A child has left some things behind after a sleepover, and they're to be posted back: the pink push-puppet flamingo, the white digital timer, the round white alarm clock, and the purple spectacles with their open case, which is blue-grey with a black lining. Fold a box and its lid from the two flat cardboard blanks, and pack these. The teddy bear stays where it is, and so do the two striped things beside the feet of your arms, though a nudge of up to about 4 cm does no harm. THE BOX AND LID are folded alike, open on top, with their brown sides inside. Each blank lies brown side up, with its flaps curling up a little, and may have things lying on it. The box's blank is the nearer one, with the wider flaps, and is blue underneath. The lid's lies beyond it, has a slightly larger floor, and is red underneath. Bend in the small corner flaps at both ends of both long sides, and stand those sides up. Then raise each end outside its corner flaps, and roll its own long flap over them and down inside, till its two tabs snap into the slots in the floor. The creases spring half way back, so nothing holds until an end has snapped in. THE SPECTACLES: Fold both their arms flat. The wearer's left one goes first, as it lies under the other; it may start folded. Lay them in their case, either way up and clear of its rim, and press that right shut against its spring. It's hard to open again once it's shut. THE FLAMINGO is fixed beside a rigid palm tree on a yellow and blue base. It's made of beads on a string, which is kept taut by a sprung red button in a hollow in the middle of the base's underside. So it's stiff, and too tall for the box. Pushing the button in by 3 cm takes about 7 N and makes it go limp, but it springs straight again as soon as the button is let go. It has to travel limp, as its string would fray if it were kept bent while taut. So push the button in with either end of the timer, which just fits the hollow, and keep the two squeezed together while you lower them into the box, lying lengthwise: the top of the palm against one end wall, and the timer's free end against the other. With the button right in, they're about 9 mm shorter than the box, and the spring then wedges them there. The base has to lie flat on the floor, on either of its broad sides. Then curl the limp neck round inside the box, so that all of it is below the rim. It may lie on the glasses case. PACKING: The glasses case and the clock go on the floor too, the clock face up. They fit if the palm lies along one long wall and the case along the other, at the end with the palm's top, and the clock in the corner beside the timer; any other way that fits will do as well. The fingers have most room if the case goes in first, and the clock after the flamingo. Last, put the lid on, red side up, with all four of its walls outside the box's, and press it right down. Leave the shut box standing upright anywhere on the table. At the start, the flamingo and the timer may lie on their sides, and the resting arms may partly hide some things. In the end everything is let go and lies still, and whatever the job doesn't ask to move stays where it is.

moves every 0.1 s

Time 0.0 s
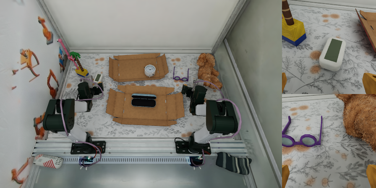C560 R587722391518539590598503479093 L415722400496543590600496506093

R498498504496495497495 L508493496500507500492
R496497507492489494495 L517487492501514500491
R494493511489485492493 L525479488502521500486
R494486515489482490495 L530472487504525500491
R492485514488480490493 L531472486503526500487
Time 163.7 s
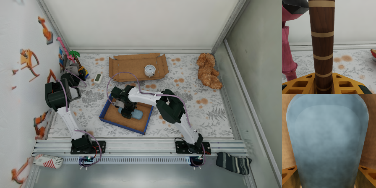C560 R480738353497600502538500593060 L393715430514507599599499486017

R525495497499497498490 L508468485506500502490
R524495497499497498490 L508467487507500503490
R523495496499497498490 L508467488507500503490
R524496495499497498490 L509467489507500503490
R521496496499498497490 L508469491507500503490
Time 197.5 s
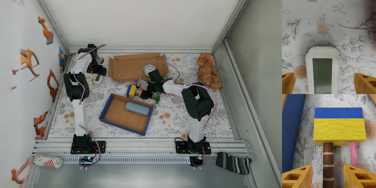C560 R496728383434573517527502596036 L420730423502599512597502476071

R500511501500499501500 L497520502500500499500
R500511500 L497519502
R501512499 L497517504
R500510499 L497515506502501499500
R500510500 L496515505
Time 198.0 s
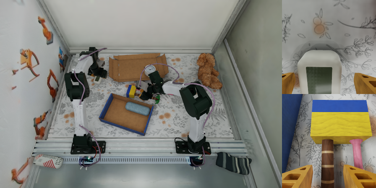C560 R496733383433572516526502596036 L421736422501599511597501476071

R500509500 L496513505
R500509500 L496509505
R500508500 L497506504
R500509499 L498504503
R500510499 L497503502
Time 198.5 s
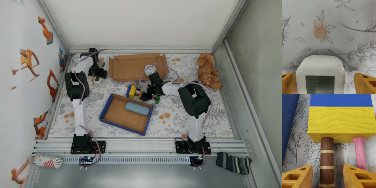C560 R496735384432572517526502597036 L420738423501599512597501476071

R501511499 L498503501
R502509498 L498503502
R503509497 L497503501
R503509496 L498503501
R504509497498501498500 L497503501
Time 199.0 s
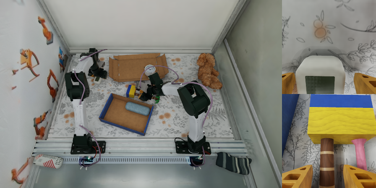C560 R495736384431570517525501597036 L420738423501599512597501476072

R504509496498501498500 L498503501
R504509496498501498500 L498503502
R504509496498501498500 L498503501
R504509496498501497500 L497502502
R504509496497501497500 L498502501
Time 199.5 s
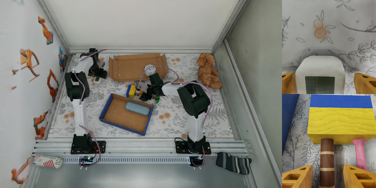C560 R495736384431570518525500597036 L420738423501599512597501476072

R504509496497501497500 L498502501
R504509496497501497500 L497503501
R504509496497501497500 L497502501
R504509496497501497500 L498502501
R504509496497501497500 L498502502
R504509496497501497500 L498502501
R504509496497501497500 L497502501
R504508496497501497500 L498502501
R504508496498501497500 L498502501
R504508496498501497500 L498502502
R504508496497501497500 L497502501
R504508496498501497500 L497502501
R504508496498501497500 L498502502
R504508496498501497500 L498502502
R504508496498501497500 L498502501
R504508496497501497500 L497502502
R504508496497501497500 L497502502
R504508496498501497500 L498502502
R504508496498501497464 L498502502500502499460
R504508496498501497464 L498502502501502499460
R503504497498501498485 L498502502501502499460
R503504497498501498484 L498502502500502499460
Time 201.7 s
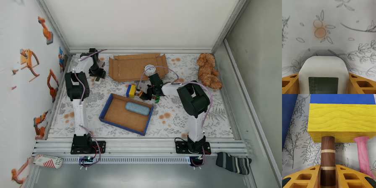C560 R495737384431571518525500597017 L420738423502599512597501476049

R503504497498501498484 L498502501500502499460
R503504497498501498484 L498502501500502499460
R503504497 L498502502
R503504497 L497502502
R503504497 L498502501
R503504497 L498502501
R503504497 L498502501
R503504497 L497502501
R503504497 L498502501
R503504497 L498502502
R503504497 L497502501
R503504497 L498502501
R503504497 L498502501
R503504497 L497502501
R503504497 L497502501
R503504497 L497502501
R503504497 L497502501
R503504497 L498502502
R502482493 L498481496501501500490
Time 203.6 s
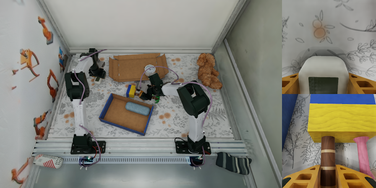C560 R495737384431571518525501597017 L420738423502599512597501475049

R502459488 L497460490
R501437486 L497440486502501500490
R500416485 L497421482504501500490
R494423493503500502490 L497424488506501500490
R490413496506499505490 L498415488508500500490
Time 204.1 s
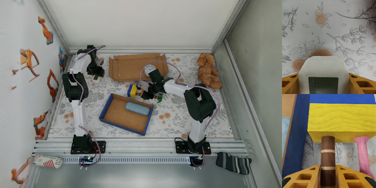C560 R498726379437576513527506596016 L420727420502599511597501475049

R491409495506499506490 L498414485507500500490
R493422496506500506490 L499433484505500500490
R492434489507500506490 L506450474503493499490
R493451480507500505490 L513466463501486498490
R494461474506500504490 L517475456499479497490
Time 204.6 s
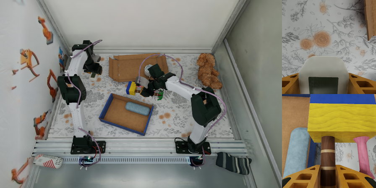C560 R497713375438577512527507596016 L420715412502600509598499482049

R495464471507500504490 L520477460501475498490
R496465473507501504490 L521477466504473498490
R495465475507501505490 L519478468505472499490
R495465475507501505490 L517479468505470499490
R495466475507502505490 L517479469505470499490
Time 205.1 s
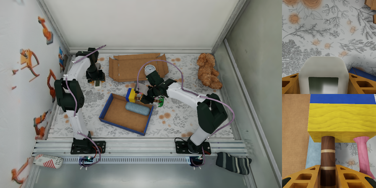C560 R497713362441580511526506596016 L428715394503600503599497511049

R496466475507502505490 L517481468505470500490
R496466476507502505490 L516482467504470500490
R496467476507502506490 L515483466504470500490
R496468476507502506490 L514484466503469500490
R496469475506502506490 L514485465503469500490
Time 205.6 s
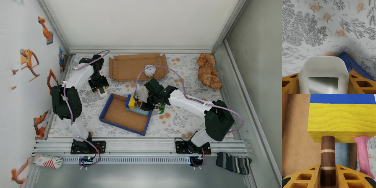C560 R497712351444582511527505596016 L434715380503600500590498543049

R496469476506503506490 L515486465503469500490
R496470477506503506490 L515487464502470500490
R497471476506503505490 L515488464502470500490
R497471476506503505490 L515488463502469500490
R497471476505503506490 L515489462501469499490
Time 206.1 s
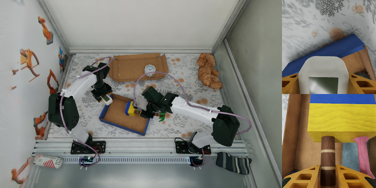C560 R497712339448584511526504596016 L441715365502600497572501570049

R497472486505504507490 L509489474502476499490
R497473488505504507490 L508489475502478499490
R496473489505504507490 L508491475501479499490
R496473487505503507490 L510491472501481499490
R496472491505502508490 L507490480502485499490
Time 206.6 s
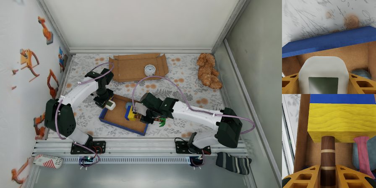C560 R497711332450586511528503596016 L445715356502600497554502584049

R496472494505502509490 L505490483502487499490
R496473495505502509490 L504491483501488499490
R496473493505502509490 L504491482501489499490
R495472494505502509490 L504490483501490499490
R495472495505502509490 L503490484501491499490
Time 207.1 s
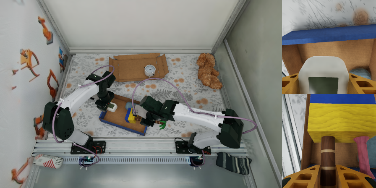C560 R498711329451586512528503596016 L447715352503600497543502590049

R495472496505502509490 L502491484501492499490
R495473496505501509490 L502492483501492499490
R495473496505501509490 L502491484501493499490
R495473498505501509490 L501491488501495499490
R495473500505501510490 L499491491501496499490
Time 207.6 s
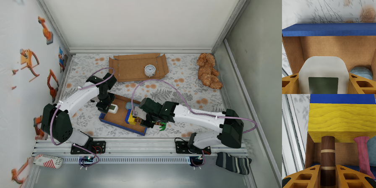C560 R498711327452587512529503596016 L448715349504600496537502593049

R495473501505501510490 L498491492501497499490
R494472501505501510490 L498491492
R494472501505501510490 L498491492
R493472501505501510490 L498491492
R493472501505501510490 L498491492
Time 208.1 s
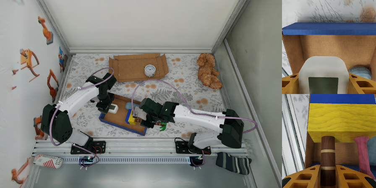C560 R498712327452587512529502596016 L448714349505600497536501593049

R493472501505501510490 L497493492
R494472501505501510490 L498495492
R493472501504501510490 L498495492
R493472501504501510490 L498495493
R493471501505500511490 L498495493
R493471501505500511490 L498495493
R493471501505500511490 L498495493
R493472501505500511490 L498495493
R493472501505500510490 L498496493
R493472501505500510490 L498497494
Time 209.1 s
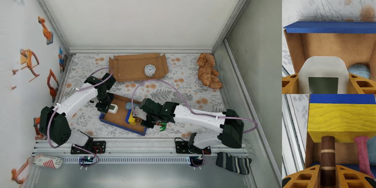C560 R498712327453587513530502596016 L448713348505600498535500594049

R493472502505500511490 L498499496
R493472502505500511490 L498500497
R493472501505500510490 L499500498
R492471502505500511490 L499500498
R492471502505500511490 L499500498
R493471502505500511490 L499500498
R492471502505500511490 L499500498
R493471502505500511490
R493471502505500511490
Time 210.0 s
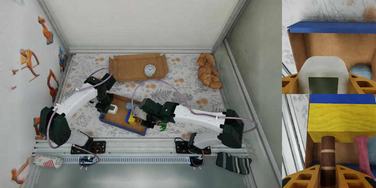C560 R498712327453587513530502596016 L448713347505600497535501594049

R493471502505500510490
R493471502505500510490
R493471502505500511490
R492471502505500511490
R492471502505500511490
R485484505505501508490 L499515501
R478497507505501506490 L499529502501500501490
R474504508505501505490 L500534504
R469511510505501505490 L503536512504500499490
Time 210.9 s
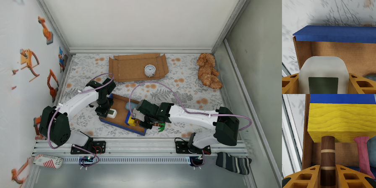C560 R497718327458590511529502596016 L446721343502600493535506593049

R467510512506502506490 L505536517506500499490
R466507513506502507490 L505538517506500499490
R467503512505502507490 L502533516505500500490
R468497511505501509490 L501526516504499500490
R468492511505501509490 L498520514503499501490
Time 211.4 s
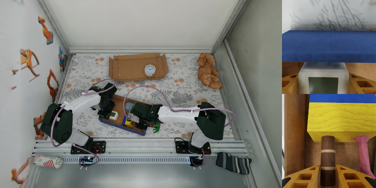C560 R491729330462592512530500595017 L447731345504600496535502594049

R474490508505501508490 L497517510
R478492507504501506490 L496515508
R482494505503501505490 L495514507
R483496505503501504490 L494514507
R485498504503501503490 L494514507500500503490
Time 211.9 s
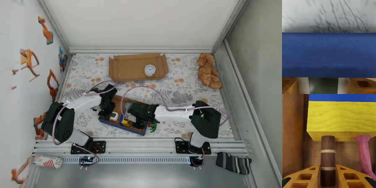C560 R487730331459590513530500595017 L447734345504600496535502594049

R487499504502501501490 L494513506500500503490
R489502503 L493514506500500503490
R491503502 L493512506500500503490
R494502501 L493511506500500503490
R496502501 L494509506500501503490
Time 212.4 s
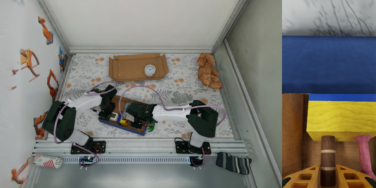C560 R484730332458590513530500595017 L446736345504600496534503594049

R497502501 L494508506500501503490
R497502500 L494508506500501503490
R497501500 L494508506500501503490
R497502500 L494507506500501503490
R497502500 L494507506500501503490
R497501500 L494507506500501503490
R497502500 L494507506500501503490
R497502500 L494507506500501503490
R497501500 L495506506
R497501500 L495506506
R491501499501501498490 L495506504501501504490
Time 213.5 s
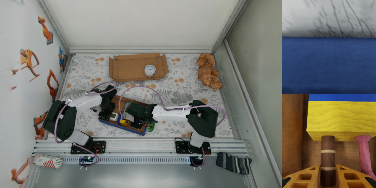C560 R484731332458590513530500595017 L446737345503600495534503594049

R485500497502501497490 L496506502502501506490
R480499495502500496490 L495506501502501507490
R481498492502500495490 L494506500502501508490
R482495494501500497490 L499506499501501505490
R481493497501499501490 L504505498500501501490
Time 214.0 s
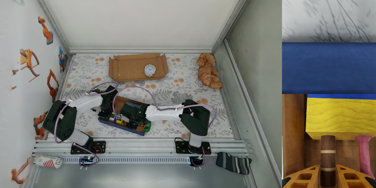C560 R479731332464592515531497595017 L444737345498600498535503594049

R483492498501499503490 L506505497
R480491499502498506490 L508505497
R477489500503498507490 L509505497498501497490
R474488500503498508490 L510505497498501496490
R474488500503498509490 L510505497498501496490
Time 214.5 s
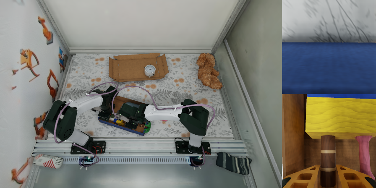C560 R479731332466593515532497595017 L444737345497600499535502594049

R471487501503498510490 L512505497498501495490
R468485502503498511490 L513505496498501495490
R466484502504498512490 L515505496497501494490
R464483503504498513490 L516505496497501494490
R464483503504498513490 L516505496497501494490
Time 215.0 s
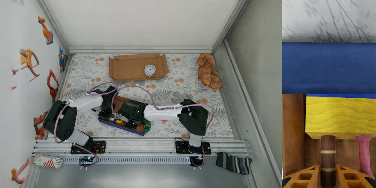C560 R479731332467593514532497595017 L444737345496600499535502594049

R464483503504498513490 L515505496497501494490
R464483503504498514490 L516505496497501493490
R464483503505498514490 L516505496497501493490
R464483503505498514490 L515505496497501493490
R465483503504498514490 L516505496497501493490
R464483503504497514490 L516505496497501493490
R464483503504498514490 L516505496497502493490
R467483504505498518490 L516505496497502493490
R469483505505498521490 L516505496497501493490
R471483506506498525490 L515505496497501493490
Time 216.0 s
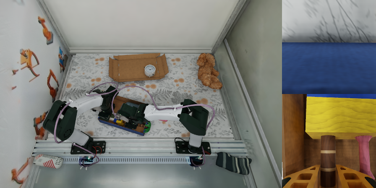C560 R479731332464592515531497595017 L444737345496600499535502594049

R473483506506498527490 L515505496497502493490
R475483506505498527490 L516505496497502494490
R477483505504497526490 L516505496497501493490
R477483504503497522490 L515505496497501493490
R477483504503497517490 L515505496497502493490
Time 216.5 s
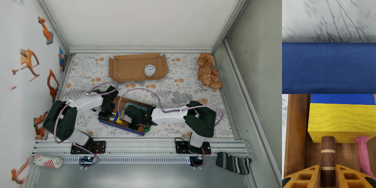C560 R478731332450585518531498595017 L444737345496600499535502594049

R478483504503498514490 L516505496497502493490
R478484504503498513490 L516505496497502493490
R478484504503498513490 L515505496497501493490
R478484504503498513490 L515505496497501493490
R478484504503498513490 L516505496497502493490
R478484504503498513490 L516505496497502493490
R479483504503498511490 L512505496496501491490
R479482503504497509490 L510504496495501489490
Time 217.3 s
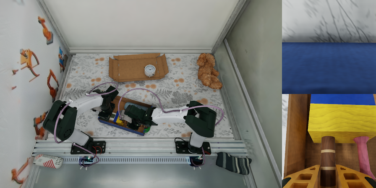C560 R478731332450584518531499595016 L444737346497600499535502594049

R479482503504497509490 L510504496495501489490
R479481503504497507490 L509503495495501487490
R480481504505497505490 L506503495494502486490
R480480504505498504490 L505503494494502485490
R482479504506498502490 L504503494494502485490
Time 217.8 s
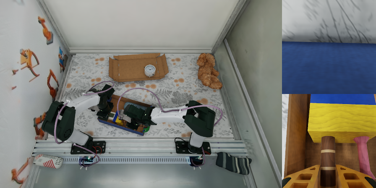C560 R477731333450585518531498595016 L443737346506600496533502594049

R483480502505497503490 L506503493495502488490
R485481502505497503490 L507503493495503491490
R486482501504497504490 L508504493496503493490
R486482501504497505490 L508504493496503493490
R486482501504497505490 L508504493496502493490
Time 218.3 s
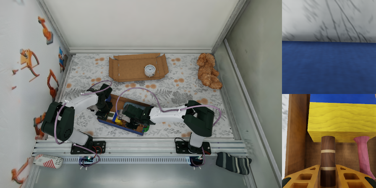C560 R477730333452586518531497595016 L443737346509599495533502594049

R486482501504497505490 L508504493496502493490
R486482502504497505490 L508504493496502493490
R486482501504497505490 L508504493496502493490
R479480503504497505490 L508504492496502493490
R474479505504497506490 L509504491495503492490
R470478506504498506490 L509504491495503492490
R471478506505498508490 L510504491495503492490
R468477506505497510490 L511504490495503492490
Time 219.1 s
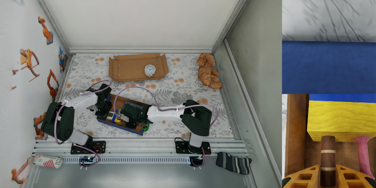C560 R476730333455588517531497595016 L442737346509599495534502594049

R466476507506497512490 L512504490494502491490
R464475507506497513490 L512504489494502490490
R461474508506497514490 L513504489494502490490
R459473508506497516490 L514504488493503490490
R457472509507497517490 L515504488493503489490
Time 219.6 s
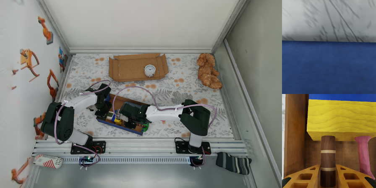C560 R475731334457589517531497595016 L442737346509599495533502594049

R457472509507497517490 L515504487493503489490
R458472509507497517490 L515504487493503489490
R458472509507497517490 L516504487493503489490
R459472509507497517490 L516504487493503489490
R459472509507497517490 L516504487493503489490
R459472509507497517490 L516504487493503489490
R459472509507497517490 L516504487493503489490
R459472509507497517490 L516504487493503489490
R459472509508497517490 L517504487493503489490
R465475508508497518490 L514504488493502490490
R470477508508498518490 L511504489494502492490
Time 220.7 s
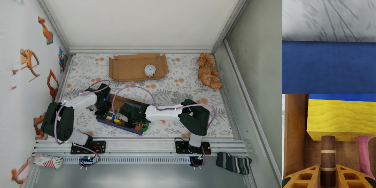C560 R475731334457589517531497595016 L442737347510599495533502594049

R474479507508498519490 L509504489494502492490
R478481507508498519490 L507504490495501493490
R480482507507498518490 L506504490495501494490
R480479506505498513490 L506504490495502493490
R481477504504497508490 L506504490494502492490
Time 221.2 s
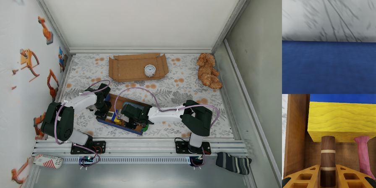C560 R475730334452586519531496595016 L442737347510599495533502594049

R480477503504497507490 L506504490494502492490
R481474503503497505490 L506504490494502492490
R481472502502497503490 L506504490494502492490
R481472503503497504490 L506504490494502492490
R482473503503497505490 L506504490494502493490
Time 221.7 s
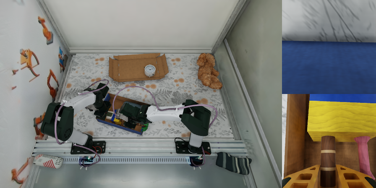C560 R475729334455588518531497595016 L441736347514599494533501594049

R482475503504497507490 L507505490495502494490
R482475504504497507490 L507505490495502494490
R482475504504497508490 L507505490495502494490
R481474504504498508490 L506504490495502494490
R481475504504498509490 L506504490495502494490
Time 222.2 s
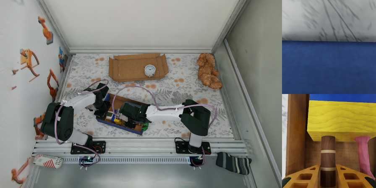C560 R475729334456588517530496595016 L441737347514599494534501594049

R481475504504498509490 L506504490495502494490
R481475504504498509490 L506504490495501495490
R481475504504498509490 L506504490495501495490
R481475504504498509490 L506505490495501495490
R481475504504498509490 L506504490495501495490
R482476504504498508490 L506504490495501495490
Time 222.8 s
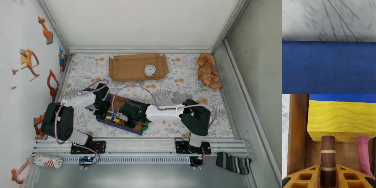C560 R475729334457588517530496595016 L441737347514599494534501594049

R483478503504499509490 L506504490495501495490
R483480503503499509490 L506504490495501495490
R483482503503499509490 L506505490495501495490
R483481503503499509490 L506504490495501495490
R484481503503499509490 L506504490495501495490
R484482503503499509490 L506504490495501495490
R483482503503499509490 L506504490495501495490
R484482503503499509490 L506505490495501495490
R484482503503499509490 L506504490495501495490
R483482503503499509490 L506504490495501495490
R484482503503499509490 L506505490495501495490
R484482503503499509490 L506505490495501495490
R483482503503499509490 L506504490495501495490
R476480505504499510490 L508504489494501494490
R468478507504498511490 L509505488494502493490
